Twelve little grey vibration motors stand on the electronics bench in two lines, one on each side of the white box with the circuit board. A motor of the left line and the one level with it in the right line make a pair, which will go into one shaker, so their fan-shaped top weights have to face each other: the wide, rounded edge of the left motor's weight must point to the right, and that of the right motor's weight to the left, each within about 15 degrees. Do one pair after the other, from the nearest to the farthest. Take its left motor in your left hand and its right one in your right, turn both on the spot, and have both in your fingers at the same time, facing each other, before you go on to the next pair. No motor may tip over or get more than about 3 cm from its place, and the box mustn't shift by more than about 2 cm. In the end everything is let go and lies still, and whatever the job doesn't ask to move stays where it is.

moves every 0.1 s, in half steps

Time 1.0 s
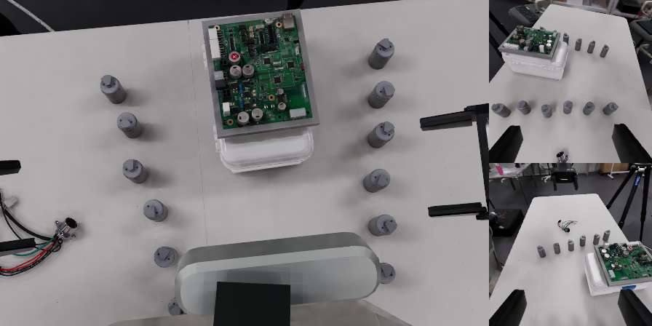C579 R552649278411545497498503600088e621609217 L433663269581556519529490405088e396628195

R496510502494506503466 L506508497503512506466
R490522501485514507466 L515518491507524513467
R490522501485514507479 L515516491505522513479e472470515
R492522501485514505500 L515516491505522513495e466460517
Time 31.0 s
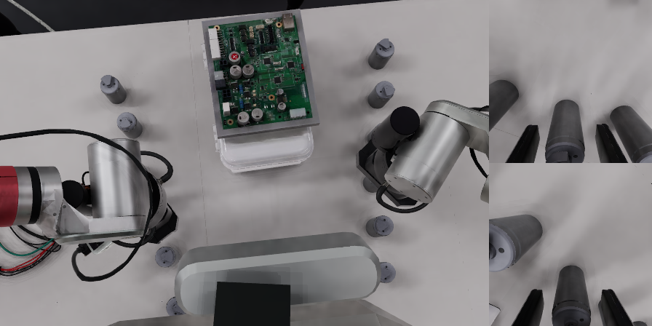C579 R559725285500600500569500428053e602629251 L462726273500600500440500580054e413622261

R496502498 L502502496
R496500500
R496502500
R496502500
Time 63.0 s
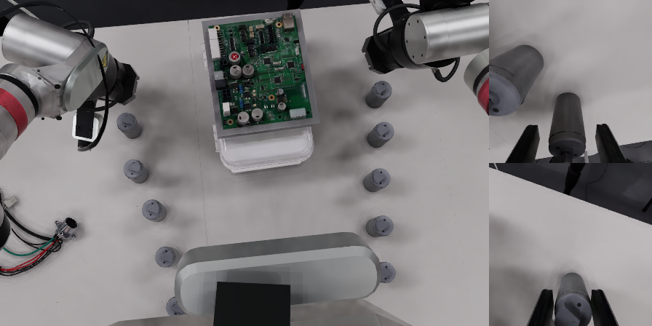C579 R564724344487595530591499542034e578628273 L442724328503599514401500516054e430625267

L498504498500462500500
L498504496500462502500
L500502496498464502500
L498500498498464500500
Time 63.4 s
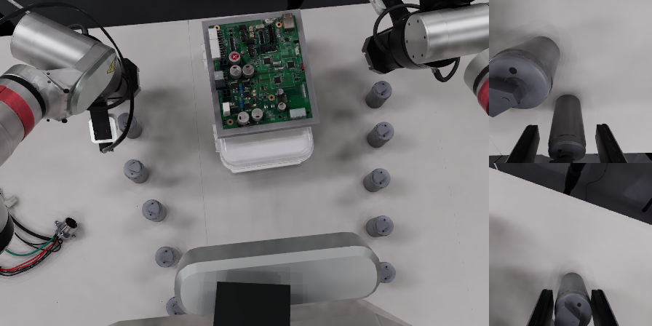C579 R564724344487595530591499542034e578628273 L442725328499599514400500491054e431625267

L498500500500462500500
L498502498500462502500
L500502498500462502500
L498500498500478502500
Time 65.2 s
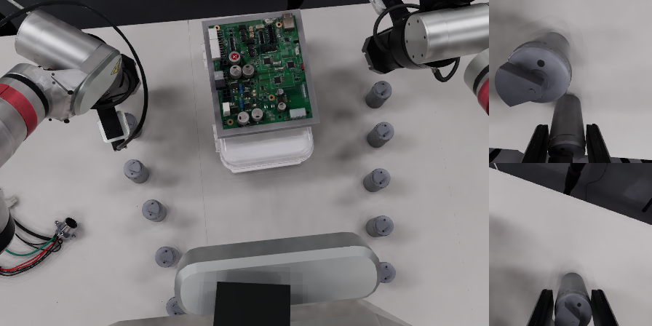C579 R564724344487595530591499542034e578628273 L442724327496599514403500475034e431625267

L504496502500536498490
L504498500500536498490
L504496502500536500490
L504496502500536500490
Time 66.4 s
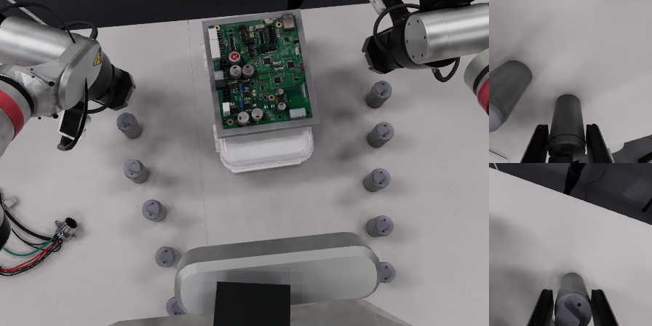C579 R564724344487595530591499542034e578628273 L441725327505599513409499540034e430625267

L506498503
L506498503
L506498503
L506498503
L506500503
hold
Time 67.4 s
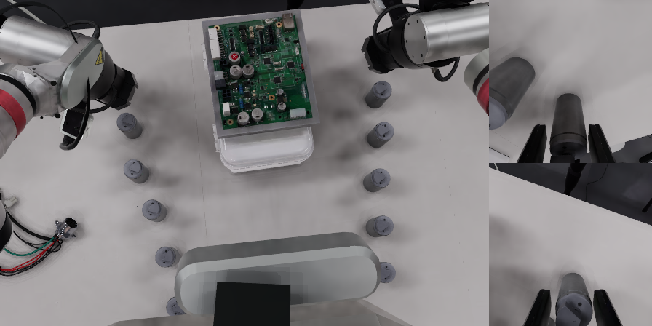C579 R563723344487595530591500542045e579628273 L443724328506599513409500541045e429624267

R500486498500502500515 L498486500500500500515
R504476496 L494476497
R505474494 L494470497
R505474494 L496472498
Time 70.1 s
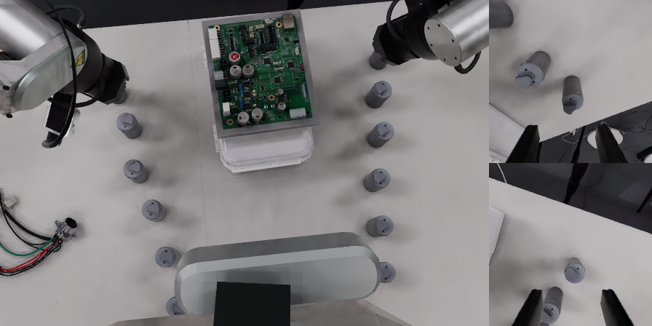C579 R564706341487595530591499541054e595618270 L443707325506599513409500541054e412613266

hold
hold
hold
hold
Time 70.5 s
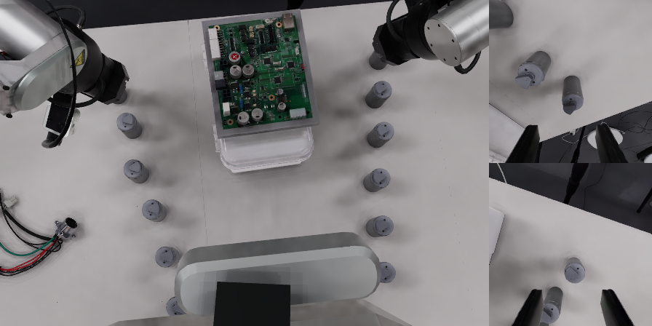C579 R564706341487595530591499541054e595618270 L443707325506599513409500541054e412613266

hold
hold
hold
hold
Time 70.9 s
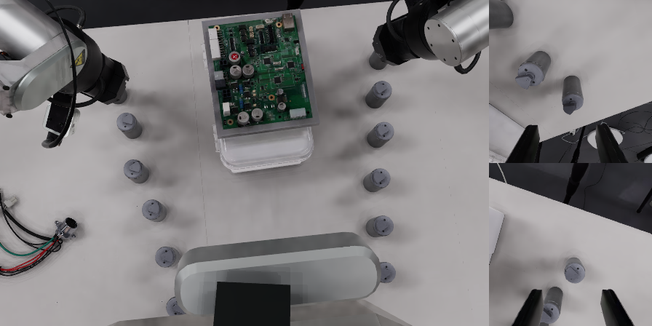C579 R564706341487595530591499541054e595618270 L443707325506599513409500541054e412613266

done
